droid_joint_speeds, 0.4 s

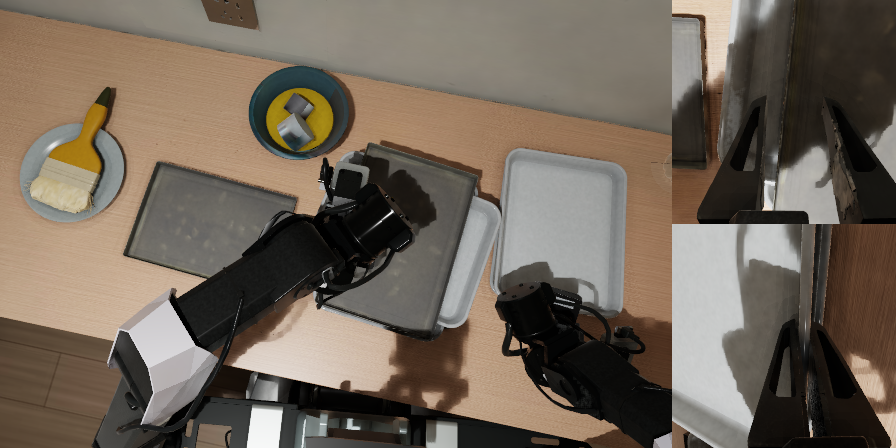R joints 31 90 -36 17 -38 126, 256 -300 51, 45 -39 -80, -85 7 -51, 5. L joints -50 119 -117 62 22 -38, 332 47 157, 42 -6 -91, -14 -99 0, 30. Camera 184 44 865, 21 2 -98, 8 -100 0

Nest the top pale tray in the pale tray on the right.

[0.00, 0.01, 0.00, -0.01, 0.00, 0.00, 1.00, 0.00, 0.00, 0.01, 0.00, 0.00, 0.00, 0.69]
